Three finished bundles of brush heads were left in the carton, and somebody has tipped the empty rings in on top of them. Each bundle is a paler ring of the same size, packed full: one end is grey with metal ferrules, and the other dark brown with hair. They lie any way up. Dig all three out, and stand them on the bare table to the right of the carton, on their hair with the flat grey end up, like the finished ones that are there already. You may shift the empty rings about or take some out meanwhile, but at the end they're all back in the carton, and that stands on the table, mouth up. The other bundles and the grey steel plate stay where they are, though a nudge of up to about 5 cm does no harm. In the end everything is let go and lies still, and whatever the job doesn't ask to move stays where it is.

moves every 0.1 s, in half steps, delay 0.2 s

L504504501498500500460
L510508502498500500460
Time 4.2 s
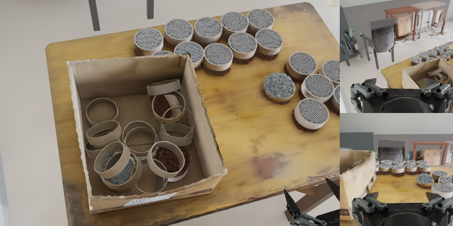C559 R579674316473531591596502528101e597681160 L416598316519553582597504475101e425552166

L523518507496502503460
L534528509493504505460
L546538511489506508468
L552544512489506508480
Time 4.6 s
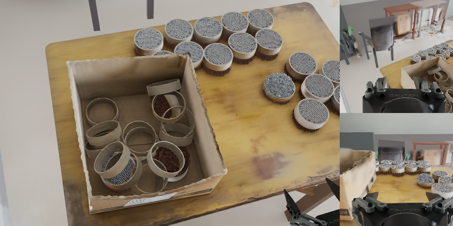C559 R579674316473531591596502528101e597681160 L420601317520556580596504474048e426550168

L544536510491504505493
L544536508491506505500
L550542511491506507500e494490527
L556550512489506508500e493488533
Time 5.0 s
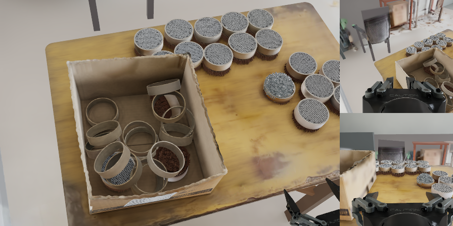C559 R579674316473531591596502528101e597681160 L429609319520562576595507470029e428547174

L539532506493506505500
L535530507493506505500
L544538512493506507500
L556548512491508507500e498488541
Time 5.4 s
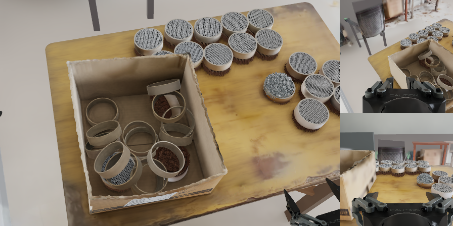C559 R579674316473531591596502528101e597681160 L438617321520568571593509466029e428545180

L535530505493506505500e481498525
L537530505494506503500
L546538511495506507500
L556550510491508509500
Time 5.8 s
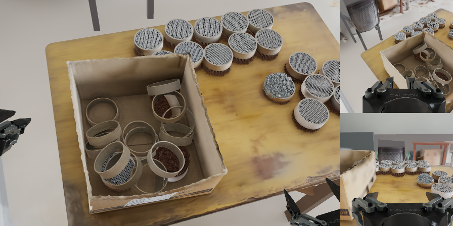C559 R579674316473531591596502528101e597681160 L446624323520572567592511461029e428543187

L535530505495506505500e482498531
L533528505495504505500e472500532
L548538509493506505500
L560548509493510507500
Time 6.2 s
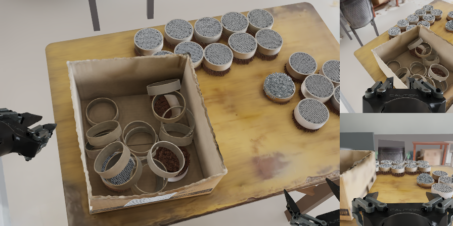C559 R579674316473531591596502528101e597681160 L454632325519576563590513458029e429541194

L533528507497506505500e489500538
L533528507497504505500e482502539
L546538509495506505500
L558548510493510507500
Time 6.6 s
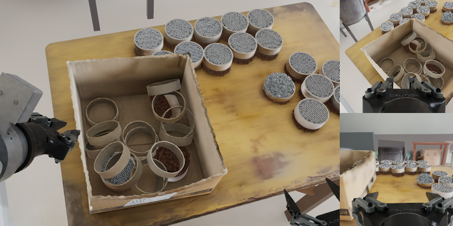C559 R579674316473531591596502528101e597681160 L463639326518579559587515453029e429540204

L533528507497506505500e488504544
L533528507496504503500e479508546
L546540509494506503500
L556550510495508507500
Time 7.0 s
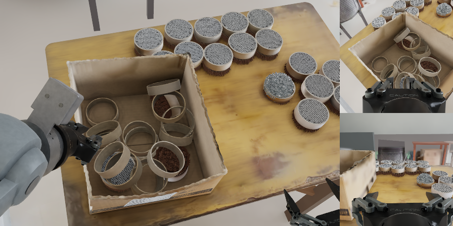C559 R579674316473531591596502528101e597681160 L472647328518582555585516449029e430540214

L534528509499504504500e489510548
L531528507499504504500e476516554
L544540512497506505500
L554552510495508505500
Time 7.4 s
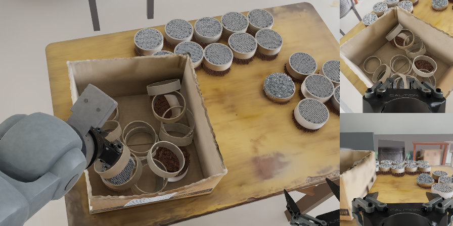C559 R579674316473531591596502528101e597681160 L479655329517584552582517446029e431542225

L534528509e490518552
L530530510499504504500e480524558
L541542514499504504500
L546554513497506507500
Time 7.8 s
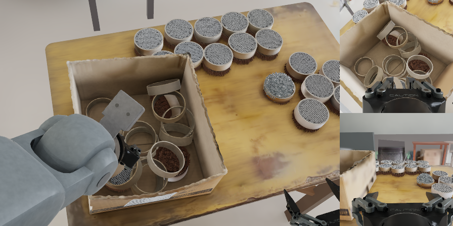C559 R579674316473531591596502528101e597681160 L487664331516586549579518442029e432545237

L530532510e492528554
L520526513e472534555
L522530515500502500500
L522532513
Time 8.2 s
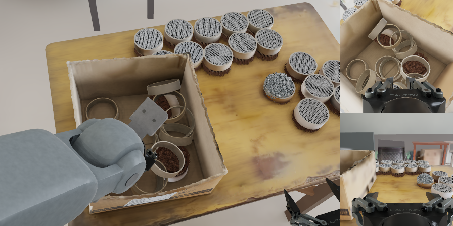C559 R579674316473531591596502528101e597681160 L494673333514587547578520440029e433550249

L516524512500502502500e486532543
L512518510e472536543
L513514506500502500500
L509508507
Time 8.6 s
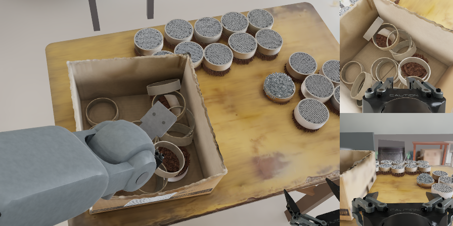C559 R579674316473531591596502528101e597681160 L497679335513587547577521439029e431555257

L505510507e483522523
L503510508e478528526
L503512508
L503510510
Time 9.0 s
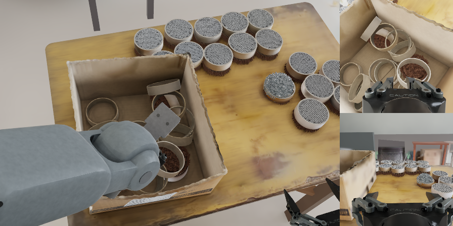C559 R579674316473531591596502528101e597681160 L498681336513587547576521438029e429559261

L503506508
L501502504e489512510
Le487512508
hold
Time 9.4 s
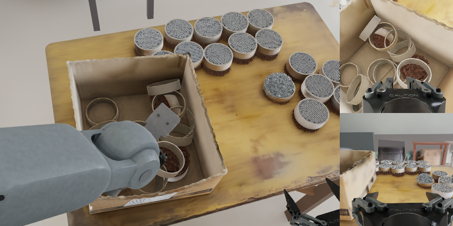C559 R579674316473531591596502528101e597681160 L498683337513587547576522438029e427562263

hold
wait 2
L503506506
L503512510
L505524518500498498500
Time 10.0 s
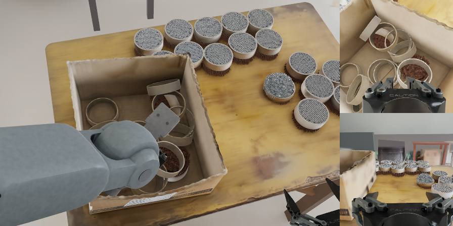C559 R579674316473531591596502528101e597681160 L498683338514587547576521438029e426563265

L504530524e497532531
L500524516e492528526
L504518512
L506518511
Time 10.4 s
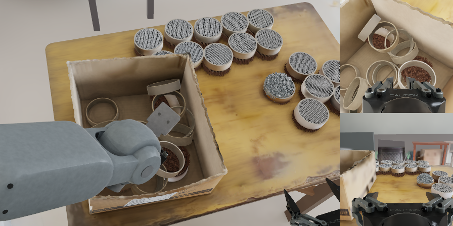C559 R579674316473531591596502528101e597681160 L499688341514587547576521439029e427567269

L503520510
L501516508
L501514508e494518513
L501514508e490520514
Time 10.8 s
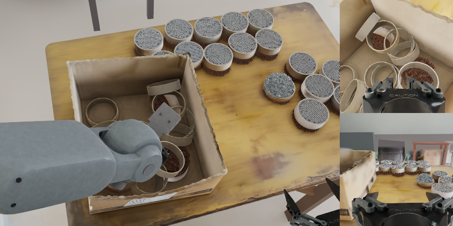C559 R579674316473531591596502528101e597681160 L500691343514587547576521439029e427570272

L501510506
L501508506
L501508506
L501506504
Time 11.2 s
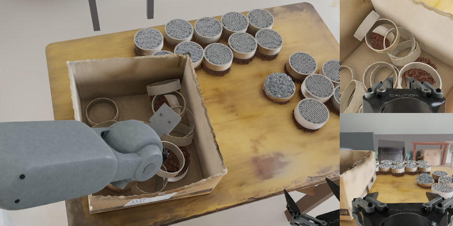C559 R579674316473531591596502528101e597681160 L500694344514587547576521439029e427573274

hold
hold
hold
L500500500498500500472
L500500500498500500472
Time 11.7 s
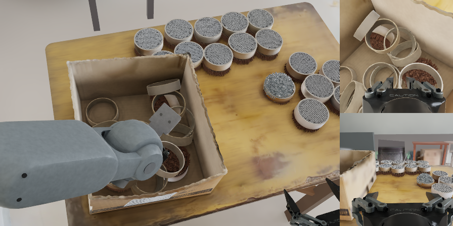C559 R579674316473531591596502528101e597681160 L500694345514587547577521439029e427574274

L500500500500500500482
hold
hold
hold
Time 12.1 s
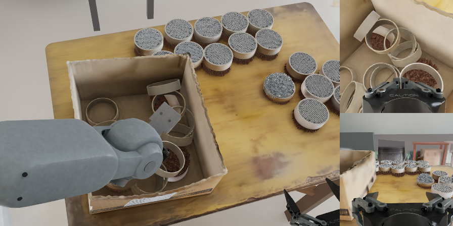C559 R579674316473531591596502528101e597681160 L500694345514587547576520439004e427573274

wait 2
L500494498
L499488496498500498497
L501468494
L503452493500502498497
L484442513504496499497
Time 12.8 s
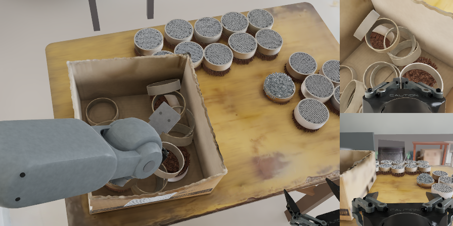C559 R579674316473531591596502528101e597681160 L499692344514588545577520439004e426572273

L458444533506486499497
L444462547508482501497
L443482551508482501497
L445492551508482499497
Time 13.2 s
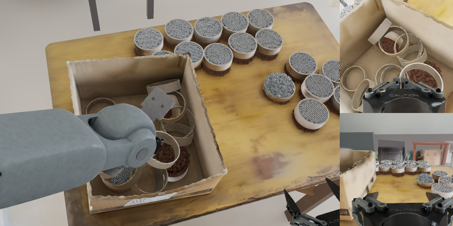C559 R579674316473531591596502528101e597681160 L493682349510586549580522445004e423568268

L465492534506488499497e499496496
L467500535504488499497e504500501
L461504548508484499497
L448508556510480499497
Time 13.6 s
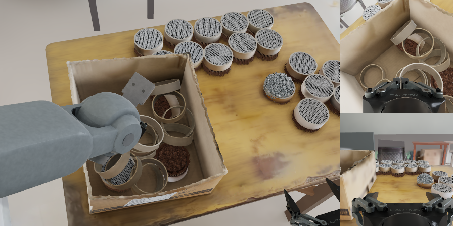C559 R579674316473531591596502528101e597681160 L484681356505584553585524454004e421569268

L467504533506488499497
L473508538506488499497
L470518553510482497497
L460526560512480496497e488544530
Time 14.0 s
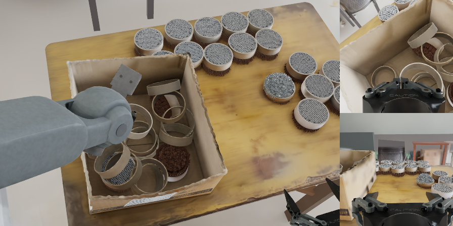C559 R579674316473531591596502528101e597681160 L476683365500581558590526464004e421572271

L475514538508488497497e481536521
L486518539508488497497
L490526552514486496497
L483540551512484496497
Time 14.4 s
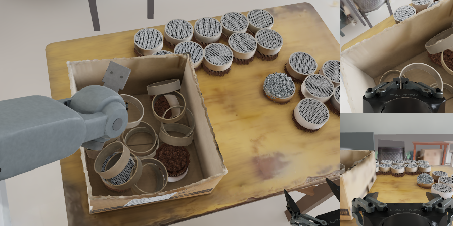C559 R579674316473531591596502528101e597681160 L470688374495578563594526476004e420579276

L486520530506490499497e489540520
L495518519504496499497e486538516
L501524518506496497497
L498530514504496499497
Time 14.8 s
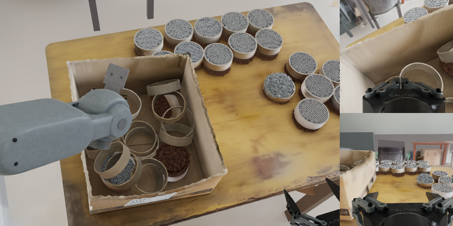C559 R579674316473531591596502528101e597681160 L468694381491574566595526484004e421586280

L498522512504498501497
L497516509
L498514502e489522506
L498512502e487522506
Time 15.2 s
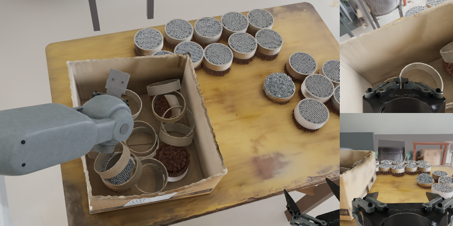C559 R579674316473531591596502528101e597681160 L468700382490573568596526487004e421591283

L500512502
L501506504
L501506506
L501506506
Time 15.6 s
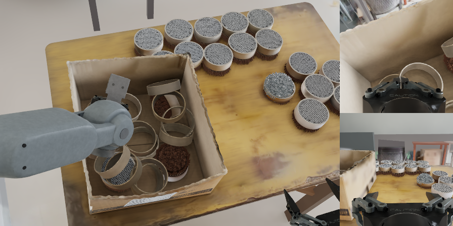C559 R579674316473531591596502528101e597681160 L467703382490573568596526487004e420594284

L503504504
hold
L501498504e492506499
L499498504e492506499
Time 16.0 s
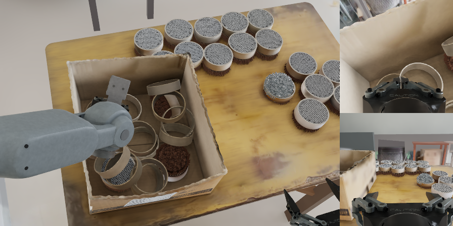C559 R579674316473531591596502528101e597681160 L468704382490573568596526487004e420595284

L498496502
L500496502
hold
hold
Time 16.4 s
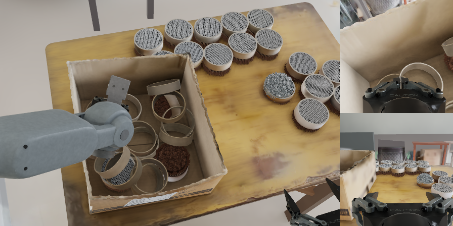C559 R579674316473531591596502528101e597681160 L468704382490573568596526487004e420596284

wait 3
L500500500500500500525
L500500500500500500525
L500500500500500500519
L500500500500500500506
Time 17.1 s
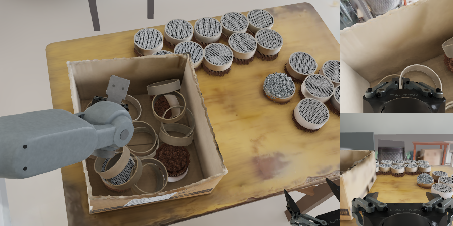C559 R579674316473531591596502528101e597681160 L468704382490573568596526487022e419596284

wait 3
L502494498
L501488496
L502470490
L501456482
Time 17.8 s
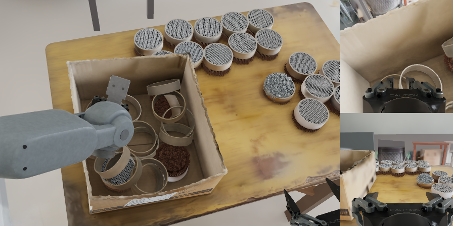C559 R579674316473531591596502528101e597681160 L468703382490572568596526487028e419594283

L509448478498514502500
L515450476495528509500
L513458476494534511500
L513468478493536509500
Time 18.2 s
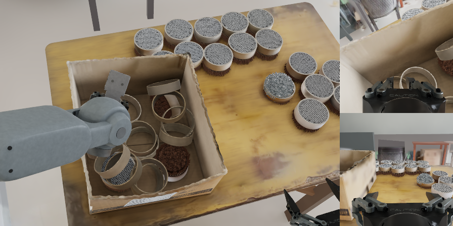C559 R579674316473531591596502528101e597681160 L469693379494573568593529477028e416588279

L509474476493536507500
L507474477491536505500
L506474475488536504500e495454466
L503474477490534503500e507450467
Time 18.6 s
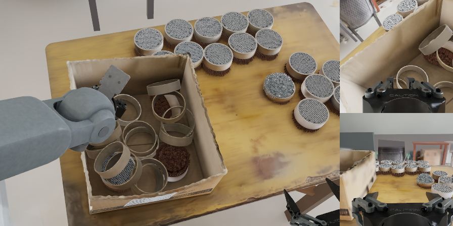C559 R579674316473531591596502528101e597681160 L473686374509577563581532451028e412581273

L499476478491534505500
L500480474486534504500
L498478476486534504500e519464479
L497476480488534504500e532458481
